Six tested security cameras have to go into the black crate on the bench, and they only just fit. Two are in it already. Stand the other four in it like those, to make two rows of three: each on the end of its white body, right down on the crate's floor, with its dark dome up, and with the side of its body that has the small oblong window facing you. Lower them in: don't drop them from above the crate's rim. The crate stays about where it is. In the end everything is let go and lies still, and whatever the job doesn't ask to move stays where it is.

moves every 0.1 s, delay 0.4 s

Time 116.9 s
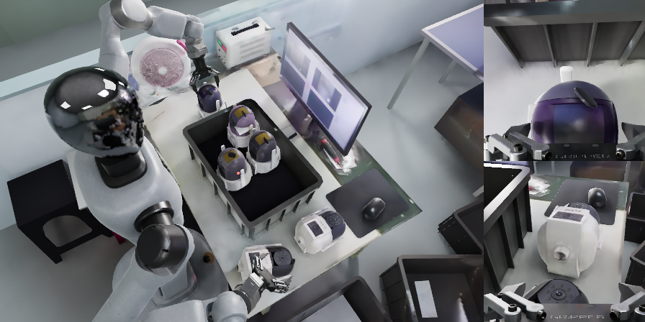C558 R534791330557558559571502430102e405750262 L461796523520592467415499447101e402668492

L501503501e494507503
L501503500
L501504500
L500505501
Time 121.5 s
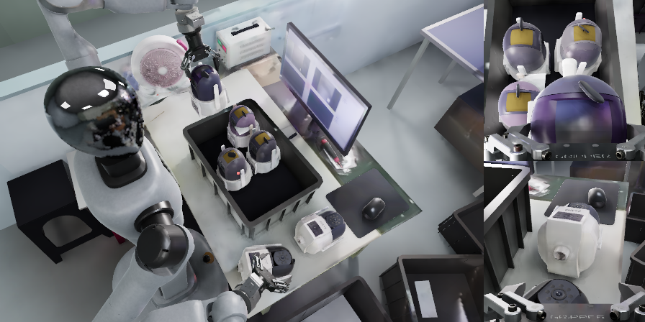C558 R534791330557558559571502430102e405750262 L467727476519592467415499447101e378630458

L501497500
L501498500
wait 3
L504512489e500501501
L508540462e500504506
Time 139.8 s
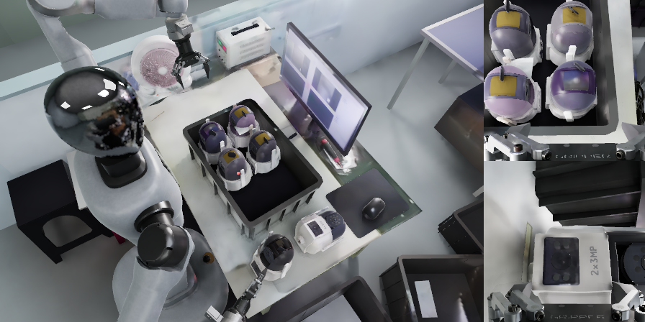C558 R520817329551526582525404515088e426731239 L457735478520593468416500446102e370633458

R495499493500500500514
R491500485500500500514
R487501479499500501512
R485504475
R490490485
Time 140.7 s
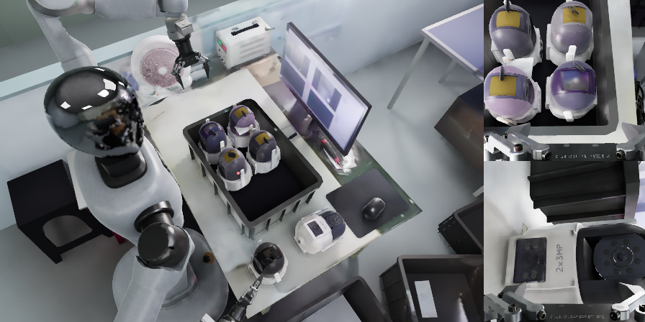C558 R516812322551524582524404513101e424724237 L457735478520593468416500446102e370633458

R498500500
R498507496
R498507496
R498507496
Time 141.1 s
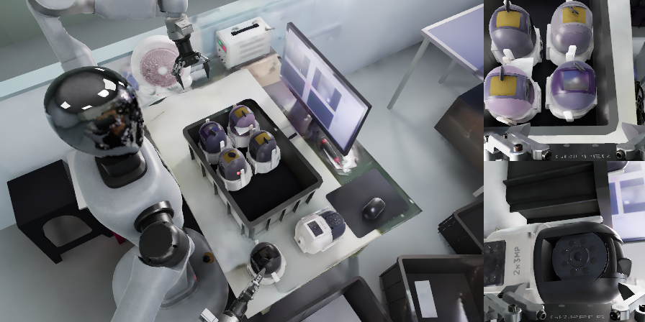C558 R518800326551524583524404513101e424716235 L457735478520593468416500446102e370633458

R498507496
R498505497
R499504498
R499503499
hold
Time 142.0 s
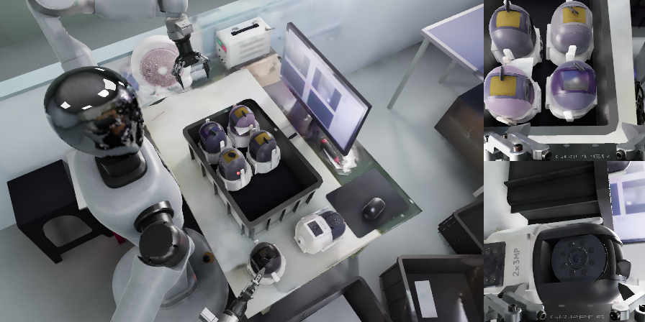C558 R517802325551526582525404515101e424713235 L457735478520593468416500446102e370633458

R501487508491499511500
R501484511491498513500
R500483512491498514500
R500484512490498513500e503488499
R500484511490497513500e502498499
R502483510490498513500
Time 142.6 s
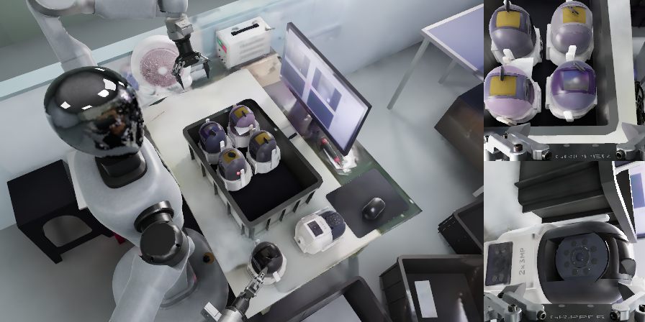C558 R518801325545545577542413526101e426706234 L457735478520593468416500446102e370633458

R504483511490498513500
R501485512490497513500e525512494
R502486510489498513500e528520494
R506483511491499512500
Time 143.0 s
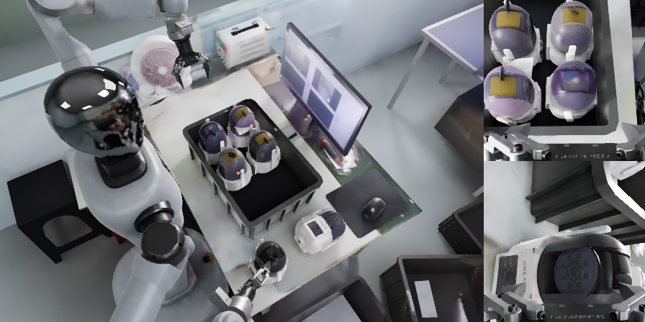C558 R518797328532566568560430539102e431702232 L457735478520593468416500446102e370633458

R504484511491497512500
R504486509490497513500
R505487508489498513500
R506487508489499512500e563503507
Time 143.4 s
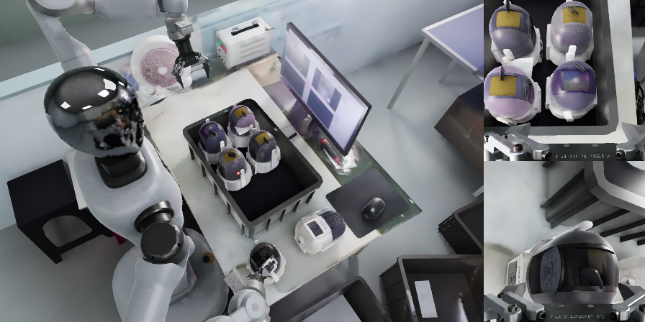C558 R517792330514581557573453549102e445704230 L457735478520593468416500446102e370633458

R506487508490499513500e561500511
R506487508490499513500
R507490506492499510500
R505492505494499508500
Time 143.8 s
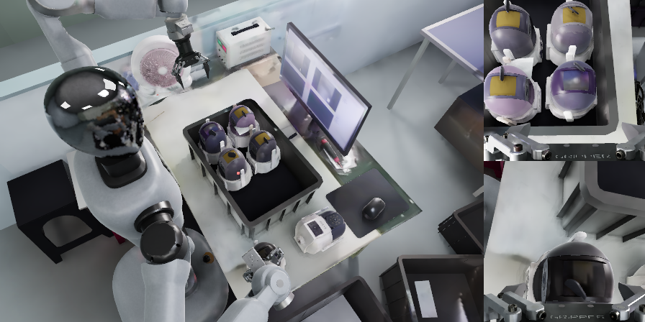C558 R517787333495590542580478556102e468705230 L457735478520593468416500446102e370633458

R504496502497500504500
R504498502
hold
hold
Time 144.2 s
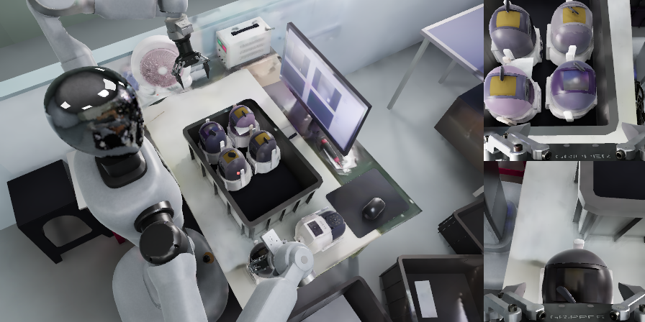C558 R518783335478593531581500558102e487704235 L457735478520593468416500446102e370633458

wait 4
R500509502499501500500
R501519504499502500500
R498523502
R498522500
R499521500
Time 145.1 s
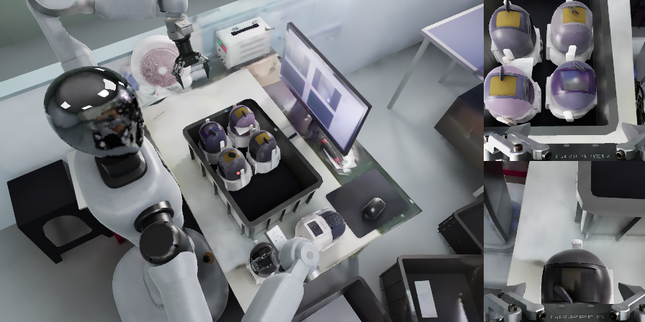C558 R519784336479593531582499558102e491703237 L457735478520593468416500446102e370633458

R499519499
R499512498
R499510499500501501500
R500511500
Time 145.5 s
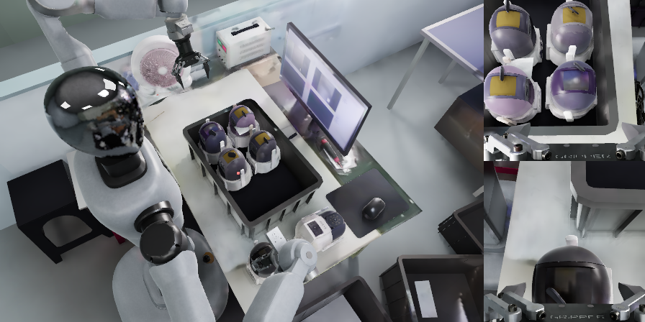C558 R520792337479593531582499557102e493703238 L457735478520593468416500446102e370633458

R498511499
R498508499
R498507499
R499507499
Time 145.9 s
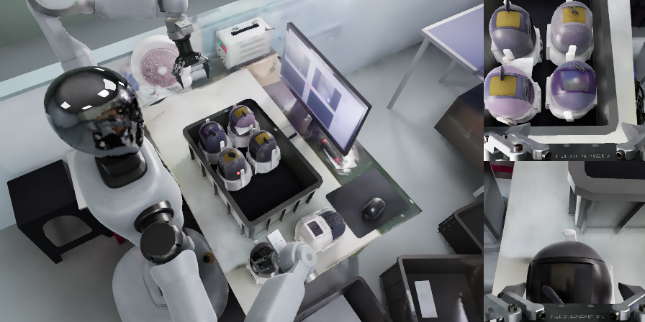C558 R520797337479593531583500556102e494702238 L457735478520593468416500446102e370633458

R499508499
R499508499
R499506499
R499504499
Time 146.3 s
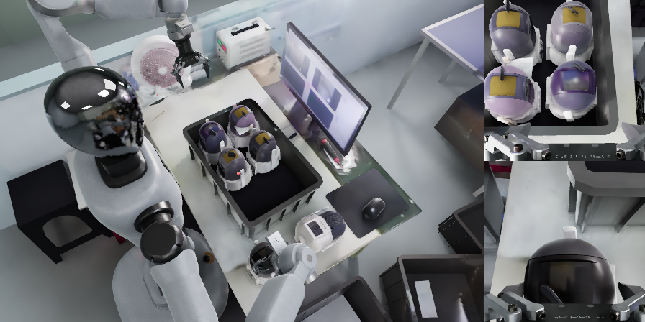C558 R520799337479593531583500556102e495702239 L457735478520593468416500446102e370633458

R499502499
R499502499
R499502499
R499502499
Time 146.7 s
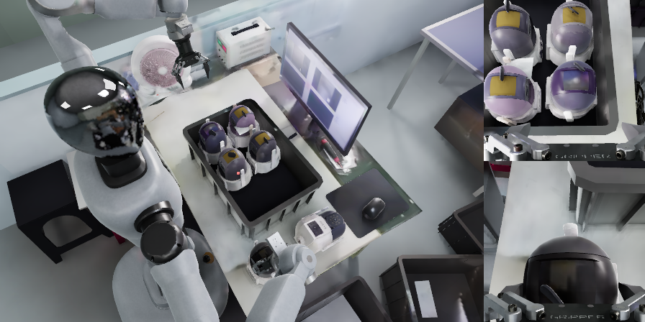C558 R520801337479593531583500556102e496702239 L457735478520593468416500446102e370633458

hold
hold
hold
R499500500499500500460
R499500500499500500460
R499500500500500500460
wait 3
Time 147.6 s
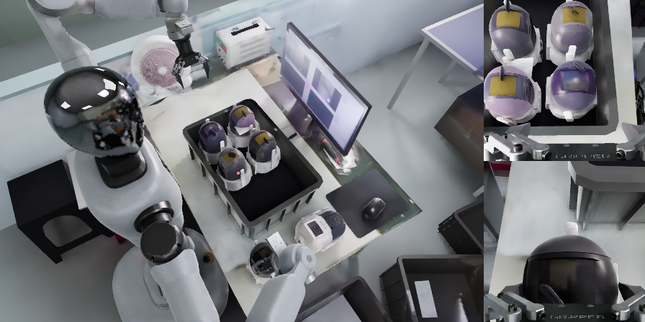C558 R520801337479593531583500556102e496702239 L457735478520593468416500446102e370633458

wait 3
R500483500
R500466500
R502447504
R503440505
R503438506
R504438507
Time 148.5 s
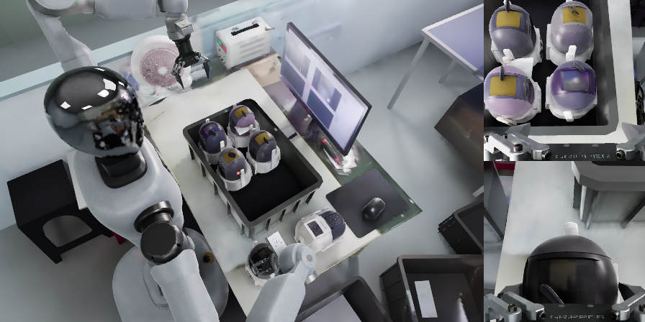C558 R519796336478593529583502556102e495702239 L457735478520593468416500446102e370633458

R506440514
R508442522
R513450533
R515457540
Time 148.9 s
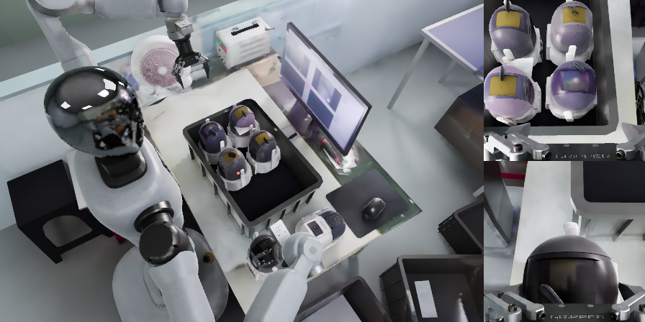C558 R519772336477593530583503555102e494702239 L457735478520593468416500446102e370633458

R515471539
R513483536
R511487534
R507490523
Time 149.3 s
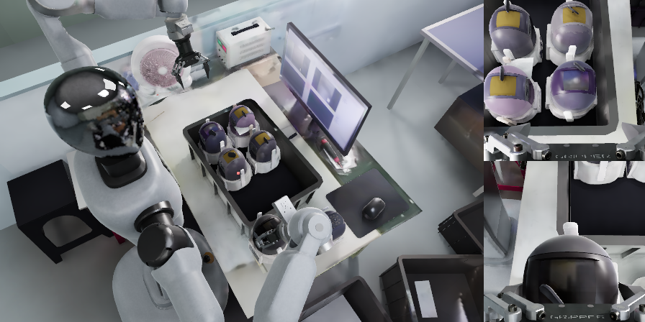C558 R523753349478593530583502556102e504697245 L457735478520593468416500446102e370633458

R508491523e511474518
R509490531e513467524
R513489534
R509492523
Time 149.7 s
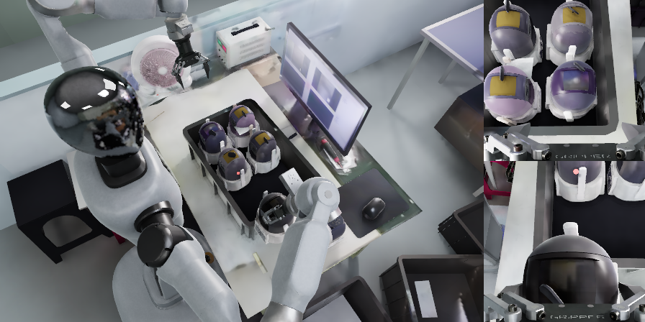C558 R527748361479593530583501556102e516687256 L457735478520593468416500446102e370633458

R508492523
R509490531e509473527
R511488537e509467533
R510491522
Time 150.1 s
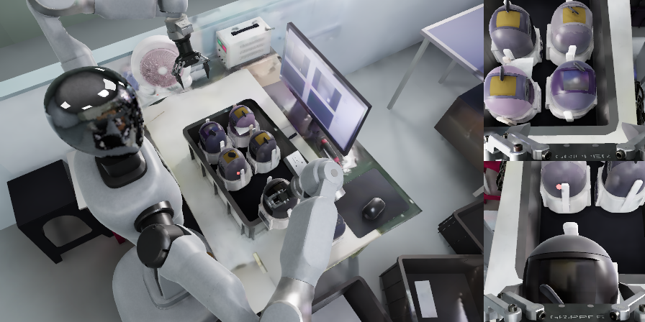C558 R531746373479593530583501556102e521677266 L457735478520593468416500446102e370633458

R509491523
R509490531e504478530
R510489537e504473536
R510491523
